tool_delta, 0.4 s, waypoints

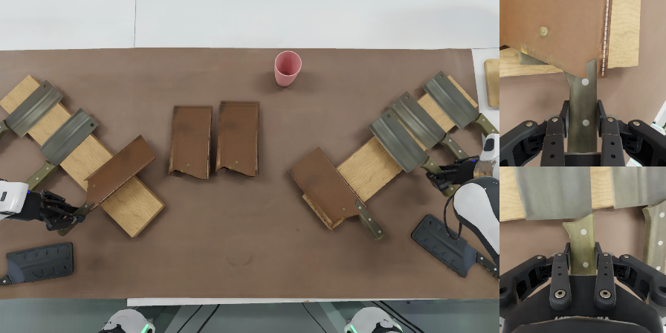R 535 786 75, -7 99 12, 85 0 53, 34. L -487 778 -44, 44 87 -23, 62 -47 -63, 32. Camera 860, 0 99 12, 100 0 0

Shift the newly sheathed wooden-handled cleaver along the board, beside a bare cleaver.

R500499500500500500466 L524478473469499495468
